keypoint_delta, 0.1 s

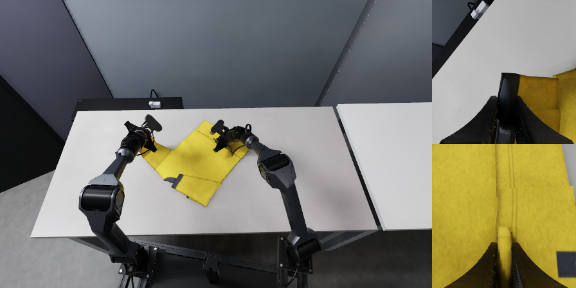R 6 994 656, -48 79 38, 62 0 79, 12. L -320 859 601, -17 73 67, 66 58 -47, 13. Camera 1013, 0 84 54, 100 1 0

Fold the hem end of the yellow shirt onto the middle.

R500500500507500509493500491 L544476470482475523501487509
